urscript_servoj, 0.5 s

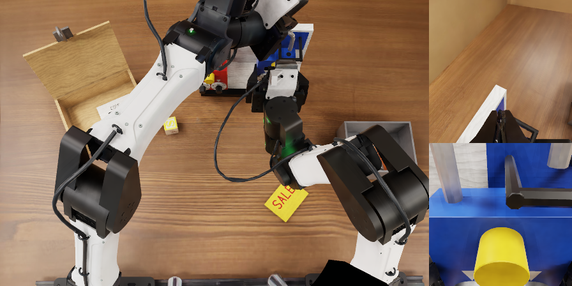R joints 28 113 39 62 29 5, 450 -105 128, 98 -3 -19, -3 -100 1, 76. L joints -31 119 106 -19 28 18, 468 -117 266, 41 -79 -46, -89 -45 -2, 0. Camera 12 24 910, 33 0 -94, -2 -100 -1
servoj([0.4865, 1.9758, 0.6769, 1.0840, 0.5094, 0.0875]) # right
rq_move(42) # right
servoj([-0.5329, 2.0734, 1.8416, -0.3295, 0.4928, 0.3140]) # left
rq_move(255) # left

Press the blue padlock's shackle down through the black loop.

servoj([0.4872, 1.9786, 0.6740, 1.0933, 0.5112, 0.0882]) # right
rq_move(89) # right
servoj([-0.5306, 2.0726, 1.6645, -0.1812, 0.4852, 0.2925]) # left
